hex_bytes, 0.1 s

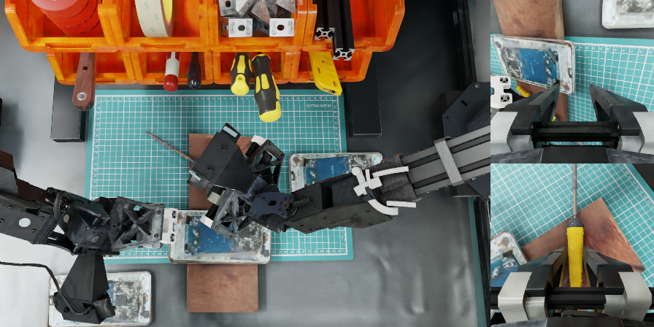R -24 651 98, -52 78 34, 53 -1 84, 19. L -115 629 13, 43 90 -6, -90 43 2, 38. Camera 689, 3 98 18, 100 -3 0

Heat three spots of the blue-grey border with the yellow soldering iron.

7FA803805800800800FFF8008008008008008004EC
